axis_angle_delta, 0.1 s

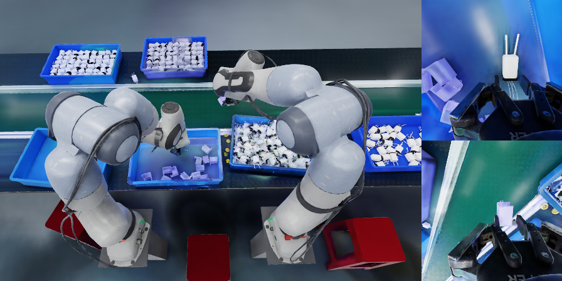R 559 -84 176, 19 31 -93, -79 -52 -34, 38. L 370 130 23, 0 1 -100, 94 -35 -1, 45. Camera -187 -21 1097, 49 0 -87, -2 -100 -1

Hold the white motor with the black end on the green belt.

right position: 0.0 0.0 0.0; gripper: 0.0
left position: -0.1 0.0 0.3; rotation: -0.89 -0.17 0.43 0.3; gripper: 4.5
